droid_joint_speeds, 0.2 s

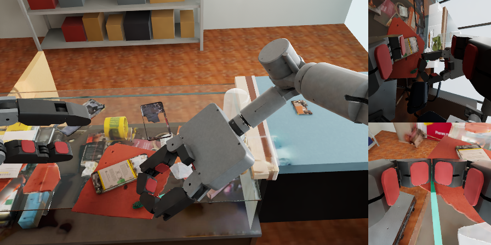R joints 10 99 113 31 -145 -77 76, 403 112 10, -24 78 -57, 96 29 -1, 1. L joints 15 65 -89 -94 -83 113 -69, 493 252 161, 40 -76 -51, 2 -55 83, 106. Camera -3 -2 676, 71 0 -71, -3 -100 -3

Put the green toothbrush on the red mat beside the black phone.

[-0.01, 0.05, 0.00, 0.00, 0.01, 0.04, 0.02, 1.00, 0.00, 0.00, 0.00, 0.00, 0.00, 0.00, 0.00, 0.00]
